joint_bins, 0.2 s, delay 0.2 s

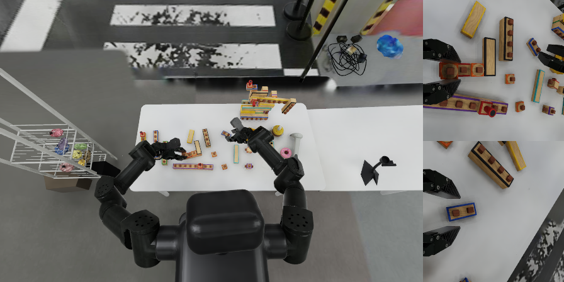R joints -51 -20 62 -52 -35 33 19, 601 -101 46, 42 41 -81, 70 -71 0, 52. L joints -42 50 -65 -78 21 13 -46, 463 192 67, 13 -58 -81, -98 -22 0, 30. Camera 47 22 1337, 37 0 -93, -2 -100 -1

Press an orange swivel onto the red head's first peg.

128 128 128 128 128 128 128 125 128 127 128 130 128 127 128 0
